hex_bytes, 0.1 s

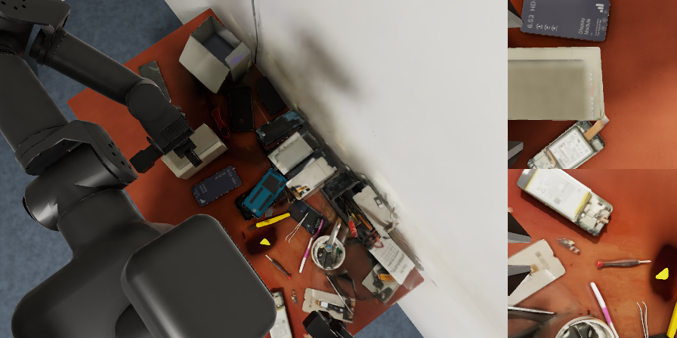R 184 919 -282, -20 96 20, 70 0 71, 23. L -201 908 211, 1 100 1, -63 0 77, 103. Camera 1048, 0 99 16, 100 0 0

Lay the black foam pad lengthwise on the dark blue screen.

800800800800800800C5E7EF8038027FE7FB7F50EA
